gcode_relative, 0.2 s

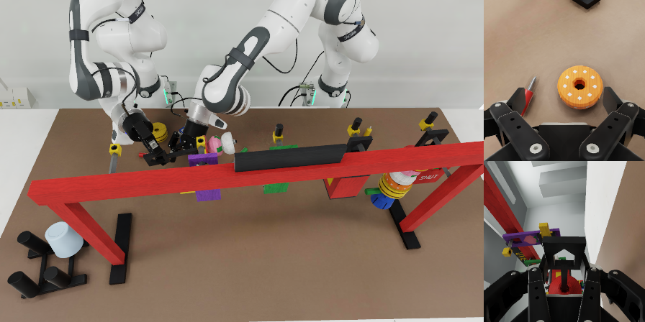R 557 -234 223, 80 60 4, -4 12 -99, 46. L 481 -209 55, 63 -37 -69, -58 -81 -10, 88. Camera 1047 -42 876, -58 3 -81, 3 100 2

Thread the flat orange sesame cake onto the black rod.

T1 G91 G1 X0.0 Y0.0 Z0.0 A0.0 B0.0 C0.0 S6.7
T2 G91 G1 X-0.2 Y-0.9 Z-0.9 A-0.2 B0.1 C0.0 S87.6
